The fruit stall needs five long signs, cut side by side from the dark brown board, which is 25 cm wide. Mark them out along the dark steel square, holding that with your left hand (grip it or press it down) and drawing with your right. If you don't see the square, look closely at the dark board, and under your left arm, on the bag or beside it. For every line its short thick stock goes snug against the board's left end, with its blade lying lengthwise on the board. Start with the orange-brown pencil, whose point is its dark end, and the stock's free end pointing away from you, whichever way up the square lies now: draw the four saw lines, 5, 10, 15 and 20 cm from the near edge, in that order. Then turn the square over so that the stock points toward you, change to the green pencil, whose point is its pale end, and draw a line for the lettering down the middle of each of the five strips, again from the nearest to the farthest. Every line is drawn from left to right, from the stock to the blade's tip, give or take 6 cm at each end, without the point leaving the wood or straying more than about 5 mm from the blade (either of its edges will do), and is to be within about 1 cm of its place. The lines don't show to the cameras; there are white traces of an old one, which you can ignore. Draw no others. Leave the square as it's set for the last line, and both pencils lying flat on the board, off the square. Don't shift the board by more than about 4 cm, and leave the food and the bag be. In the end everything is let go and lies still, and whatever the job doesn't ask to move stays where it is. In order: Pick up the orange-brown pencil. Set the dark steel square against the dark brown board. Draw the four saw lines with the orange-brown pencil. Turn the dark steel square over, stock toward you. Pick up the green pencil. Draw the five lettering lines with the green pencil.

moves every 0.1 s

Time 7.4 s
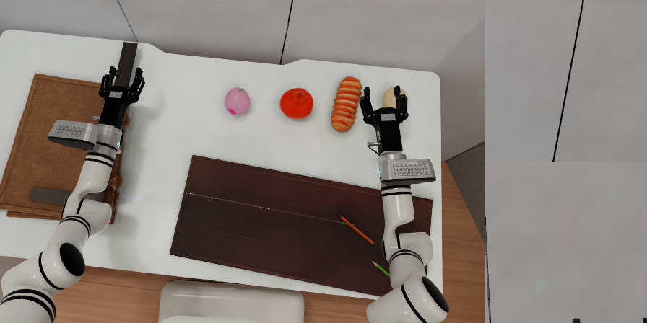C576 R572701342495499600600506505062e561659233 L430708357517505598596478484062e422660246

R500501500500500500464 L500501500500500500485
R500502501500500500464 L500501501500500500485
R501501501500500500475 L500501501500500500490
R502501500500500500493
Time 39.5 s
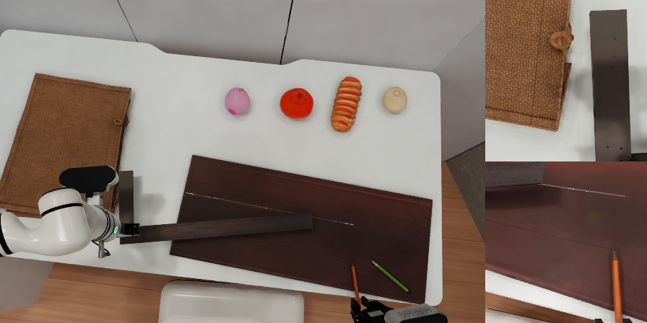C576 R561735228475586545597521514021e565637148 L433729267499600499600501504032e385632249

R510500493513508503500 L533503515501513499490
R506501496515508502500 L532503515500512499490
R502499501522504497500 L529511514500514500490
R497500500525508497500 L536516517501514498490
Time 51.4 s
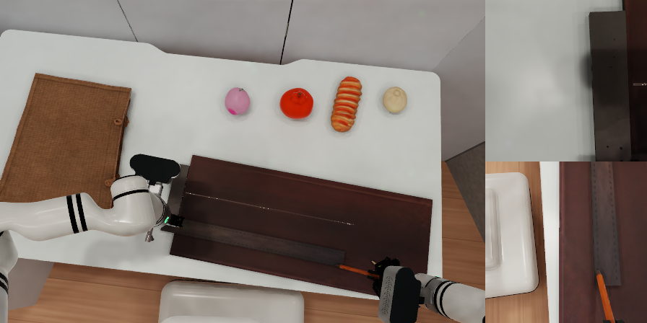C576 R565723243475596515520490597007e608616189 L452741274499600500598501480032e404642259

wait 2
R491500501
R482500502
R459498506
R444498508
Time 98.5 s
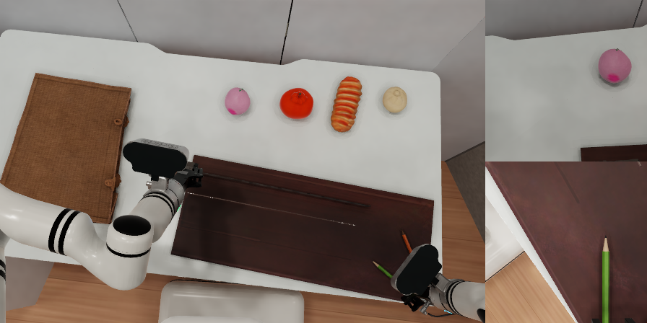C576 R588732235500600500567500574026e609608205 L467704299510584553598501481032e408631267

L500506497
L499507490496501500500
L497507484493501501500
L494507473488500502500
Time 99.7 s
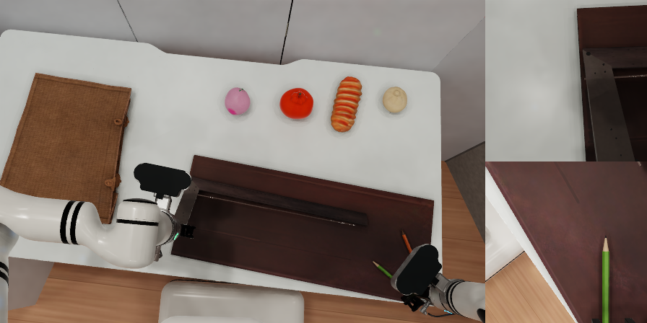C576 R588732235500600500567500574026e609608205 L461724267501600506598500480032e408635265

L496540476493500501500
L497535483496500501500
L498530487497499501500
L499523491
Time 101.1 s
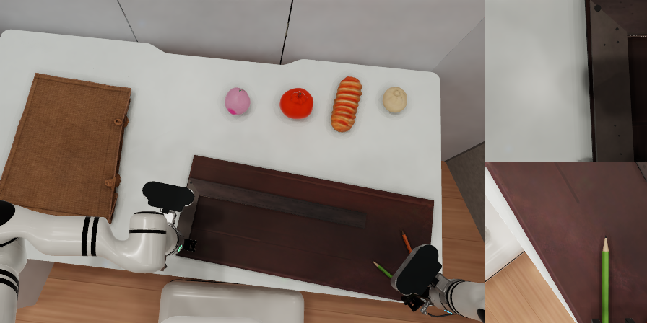C576 R588732235500600500567500574026e609608205 L460741260500600501598500480041e408644260

L499491498
L501482507500500500506
L502475515500501500506
L505473532
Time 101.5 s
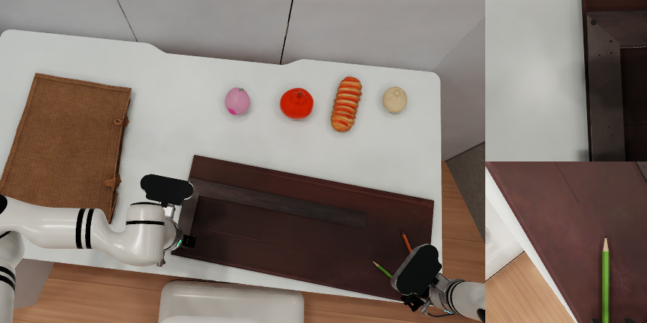C576 R588732235500600500567500574026e609608205 L461734264500600499598500480046e409640262

L507474544
L508476552
L507478550
L505484538
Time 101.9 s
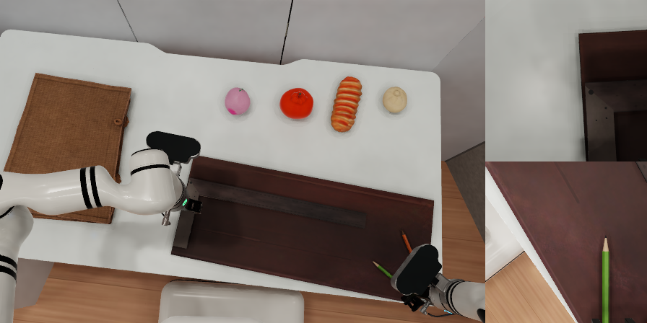C576 R588732235500600500567500574026e609608205 L464725282500600500598500479046e413632268

L504489525
L502495510
L502498504
hold
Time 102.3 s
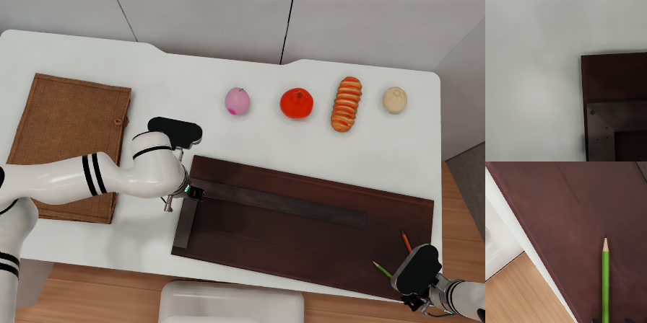C576 R588732235500600500567500574026e609608205 L465723286500600500598500480046e415630270

hold
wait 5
Re500510489
Re500520478
R499503493e498526473
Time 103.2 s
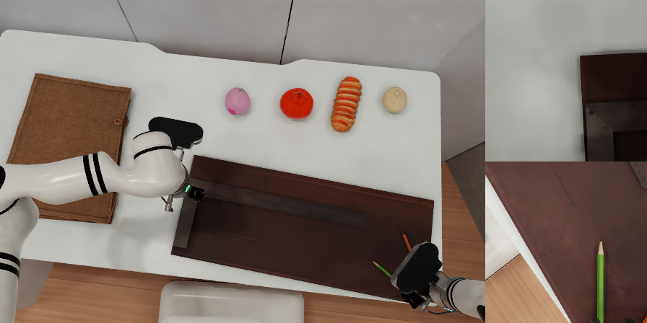C576 R588732237500600501566499575026e609612201 L465723286500600500598500480046e415630270

R499502494e496528472
R500501494e493531471
R502502491e490534470
R502501493e487537470
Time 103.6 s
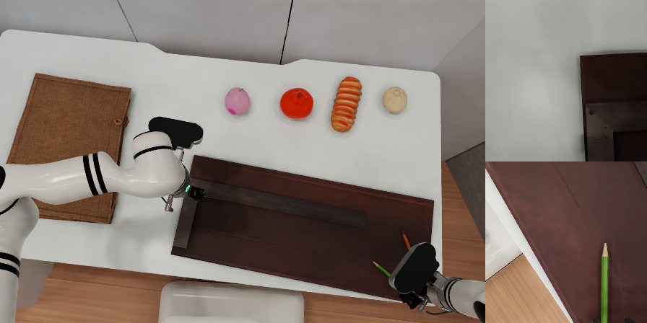C576 R587732237500600501566499575026e607620194 L465723286500600500598500480046e415630270

R503499495e484538471
R504499495e481539473
R503499496e478540476
R503499496e475541479
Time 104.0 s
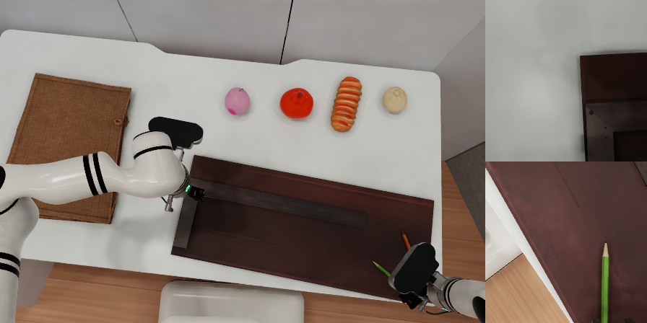C576 R587732237500600501565499576026e602633186 L465723286500600500598500480046e415630270

R503499496e473540482
R502499495e473537486
R503499495
R503499496
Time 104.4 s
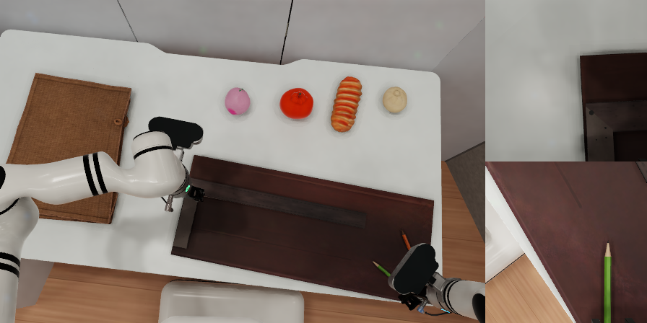C576 R587732236499600501566500575026e596642183 L465723286500600500598500480046e415630270

R505499498
R504499498
R502500498
hold
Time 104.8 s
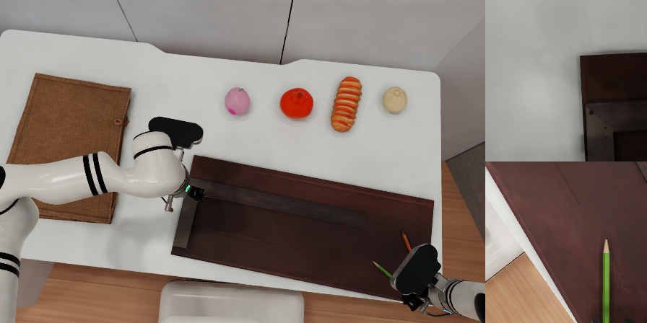C576 R588732236500600500567500575026e594643182 L465723286500600500598500480046e415630270

hold
hold
hold
hold
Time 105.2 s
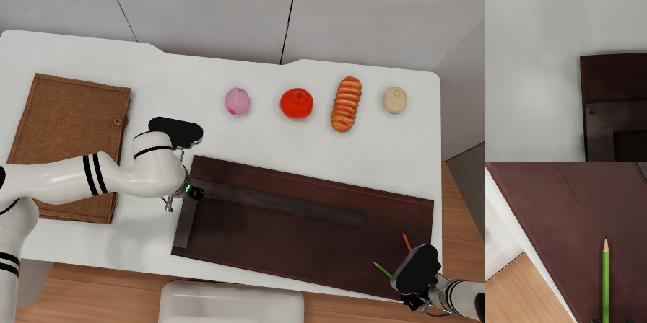C576 R588732236500600500567500575026e594644182 L465723286500600500598500480046e415630270

hold
R501505500 L501506504
R502510500 L501512508
R501518500 L503524514
R500522501 L505533518
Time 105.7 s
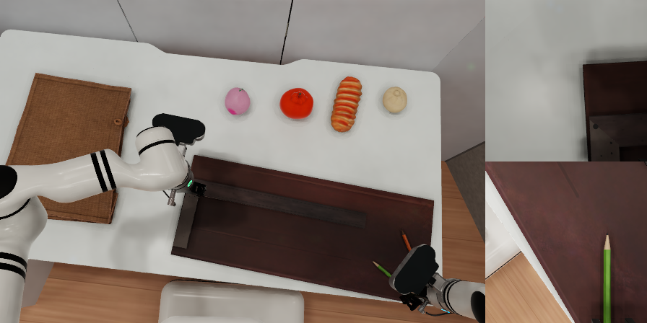C576 R589736235500600500567500575026e593645182 L465728290500600500598500479046e417632270

R499518501 L504532514
R499512502 L504528508
R499508502 L503519503
R499505501 L502512500
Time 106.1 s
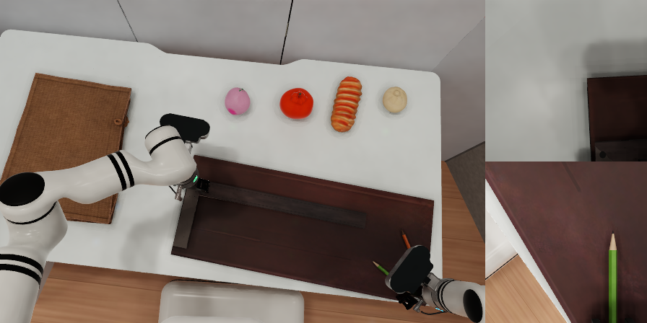C576 R589742235500600500567500574026e591648183 L467739294500600500598500480046e423637268

R499503502 L501507499
R499503502 L499506500
R499502501 L499504500
R499502501 L499504500
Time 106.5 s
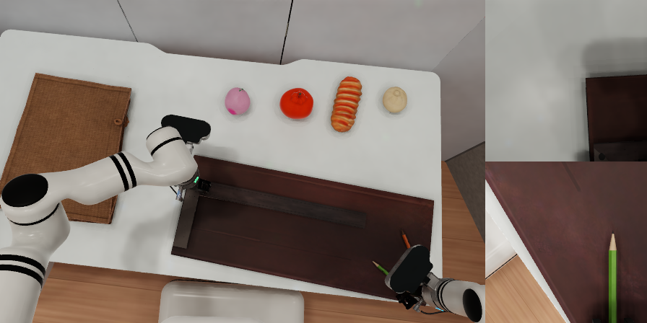C576 R589742235500600500567500574025e591648183 L467740294500600500598500479046e424638268

R498500501 L499504500
L499504500
L499503500
L499503500
L499503500
L499503500
L499503500
L499503500
L499503500
L499503500
L499503500
L499503500
L499503500
R499502501 L499503500
R499503501 L499503500
R499503501 L499503500
R498503501 L499503500
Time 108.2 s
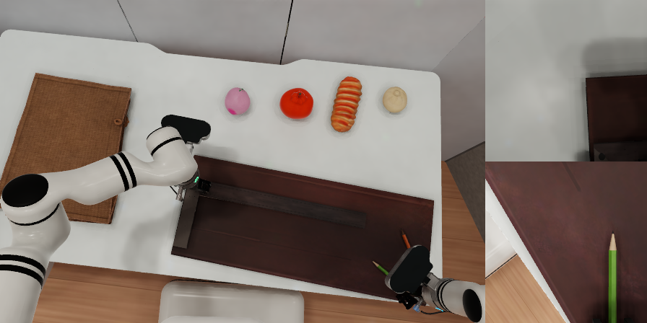C576 R589742235500600500567500575025e591648183 L467740294500600500598500479046e424638268

R498503501 L499503500
R498502501 L499503500
R498502501 L499503500
R498502501 L499503500
R498502501 L499503500
R498502501 L499503500
R498502501 L499503500
R498502501 L499503500
R498502501 L499503500
R498502501 L499503500
R498502501 L499503500
R498501501500499501493 L499502500
R498500501500499501493 L499500500
R498501500500500501489
R498502499500500500492
